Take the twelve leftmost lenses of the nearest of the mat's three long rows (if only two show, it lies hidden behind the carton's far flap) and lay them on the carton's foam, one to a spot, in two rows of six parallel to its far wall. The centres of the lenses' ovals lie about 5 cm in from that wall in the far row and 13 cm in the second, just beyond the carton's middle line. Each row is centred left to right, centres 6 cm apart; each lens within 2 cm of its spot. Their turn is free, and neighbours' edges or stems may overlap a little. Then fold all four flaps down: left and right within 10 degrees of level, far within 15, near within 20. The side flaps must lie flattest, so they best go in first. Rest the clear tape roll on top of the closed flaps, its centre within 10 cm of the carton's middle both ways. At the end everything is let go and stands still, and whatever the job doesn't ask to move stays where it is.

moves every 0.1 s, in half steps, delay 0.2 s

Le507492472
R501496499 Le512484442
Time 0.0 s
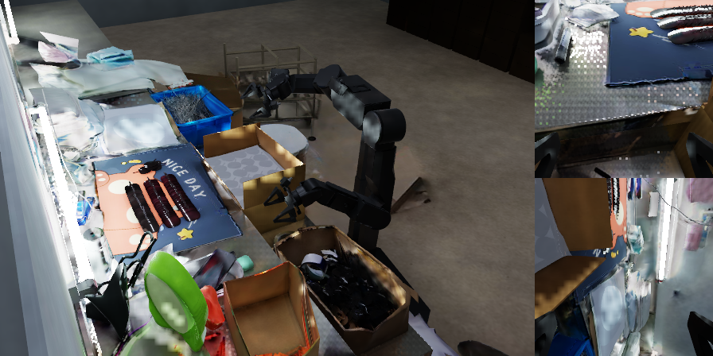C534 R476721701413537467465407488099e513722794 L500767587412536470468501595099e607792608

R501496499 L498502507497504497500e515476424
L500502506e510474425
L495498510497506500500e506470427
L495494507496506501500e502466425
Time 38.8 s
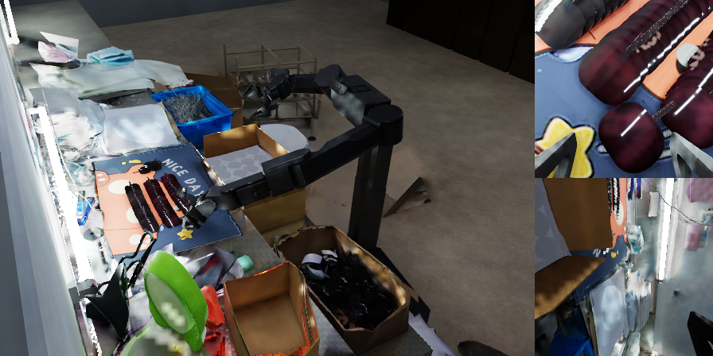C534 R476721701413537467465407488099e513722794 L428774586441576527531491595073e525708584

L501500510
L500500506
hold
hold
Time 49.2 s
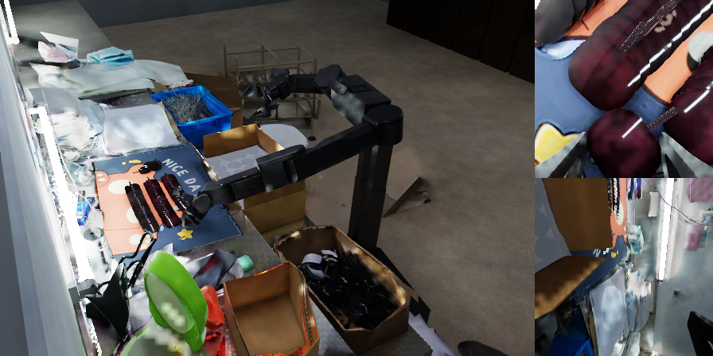C534 R476721701413537467465407488099e513722794 L426778587448584516529500596056e521709592

L506506503
L507506502
L504506502
L504506502e498504504
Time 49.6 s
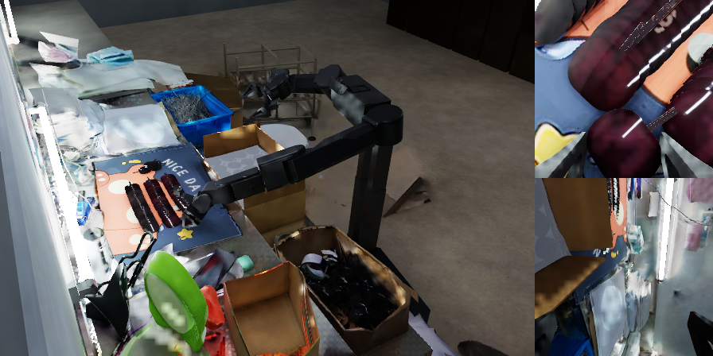C534 R476721701413537467465407488099e513722794 L426778588447584516529500596056e521708591

L504506502
L504506499
L503506500
L503506500
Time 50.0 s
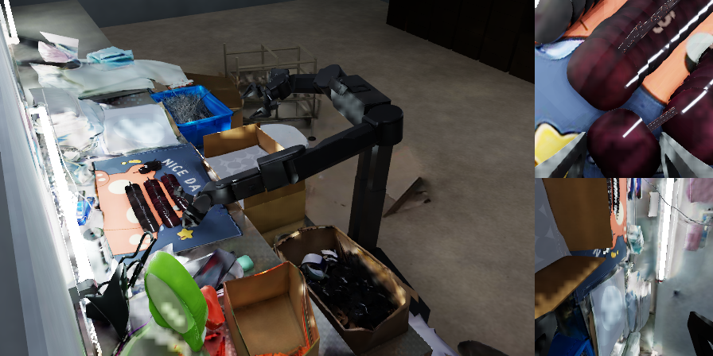C534 R476721701413537467465407488099e513722794 L426778588447583517529499596056e521708591

L503506500
L504506499
L504506499
L503506500
L503506500
L503506500
L502492496497500500500
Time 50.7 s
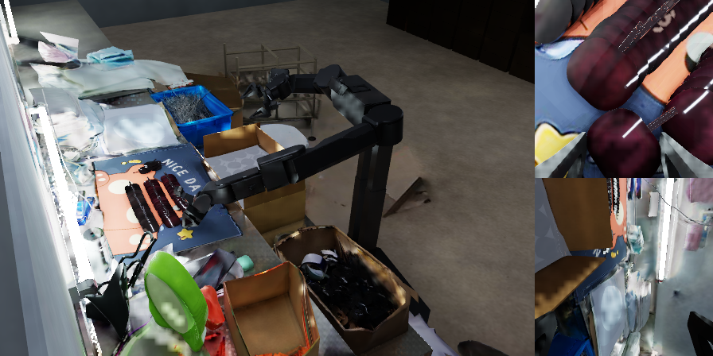C534 R476721701413537467465407488099e513722794 L426778588448584516529500596056e522708591

L500480492497500503500
L499464490
L491448487498500507500
L482442484497500511500
L480436481497498511500
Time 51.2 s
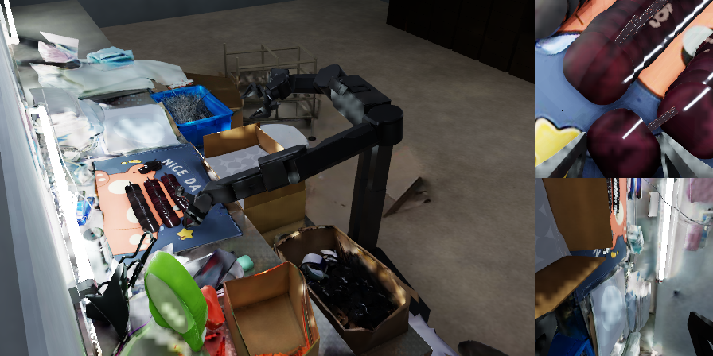C534 R476721701413537467465407488099e513722794 L428778588449584516530500595056e522706589

L483444478497496508500
L487456480498498507500
L488466481498498507500
L487468480498496507500
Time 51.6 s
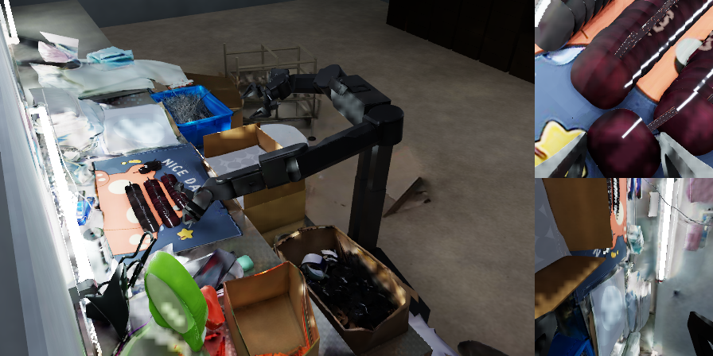C534 R476721701413537467465407488099e513722794 L427774589447583517531500595056e523704588

L488468478498496507500
L488468478498494507500
L490470480497496506500
L492478491
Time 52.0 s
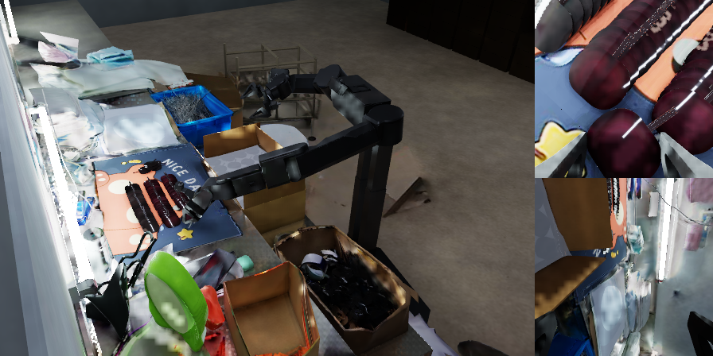C534 R476721701413537467465407488099e513722794 L427773587446583516530501595056e523704588

L494494500
hold
hold
hold
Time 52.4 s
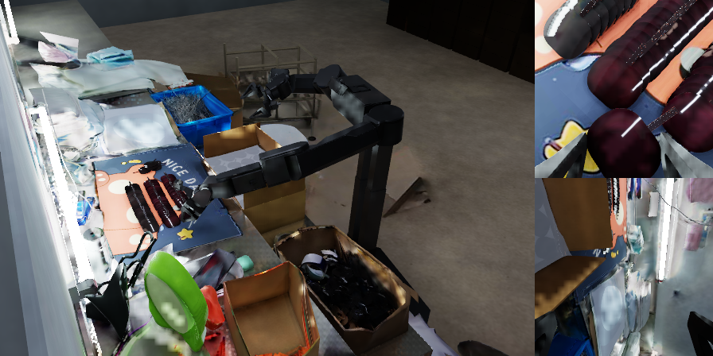C534 R476721701413537467465407488099e513722794 L426770585445582515530502595056e523702587

hold
L498500504
L500500506
L500500506
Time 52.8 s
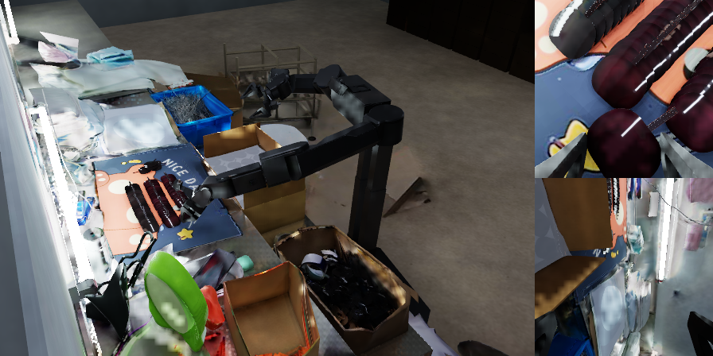C534 R476721701413537467465407488099e513722794 L426770585445582515529503596056e523702587

L501502507
L501502507
L511478512500500500508
L521456516
L543408529503506500500
